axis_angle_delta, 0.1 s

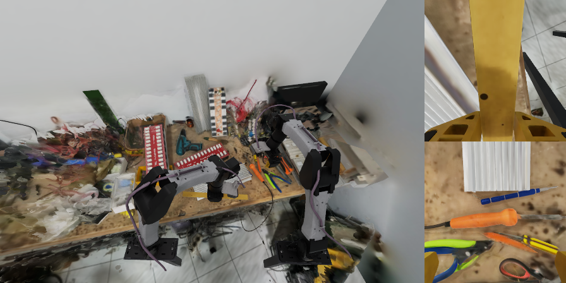R 388 -180 128, -13 31 -94, 92 39 0, 94. L 210 52 77, -2 5 -100, -100 2 2, 23. Camera -103 52 866, 62 2 -78, 2 -100 0

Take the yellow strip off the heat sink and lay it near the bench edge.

right position: 0.0 0.0 0.0
left position: -3.0 0.4 0.4; rotation: -0.18 -0.12 0.98 8.8; gripper: 0.0
